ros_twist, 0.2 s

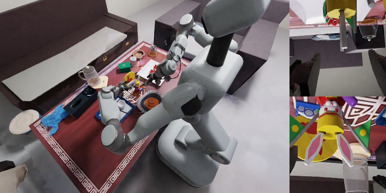R 405 5 230, 62 17 -76, -26 97 0, 99. L 481 86 232, 12 -90 -41, 99 14 0, 48. Camera -49 535 1035, 36 -43 -83, -76 -65 0

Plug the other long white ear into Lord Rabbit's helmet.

right_twist: {linear: {x: 0.000, y: 0.000, z: 0.000}, angular: {x: 0.00, y: 0.00, z: 0.00}}
right_gripper: {position: 0.100}
left_twist: {linear: {x: -0.016, y: 0.118, z: 0.115}, angular: {x: 0.02, y: -0.02, z: 0.00}}
left_gripper: {position: 0.089}
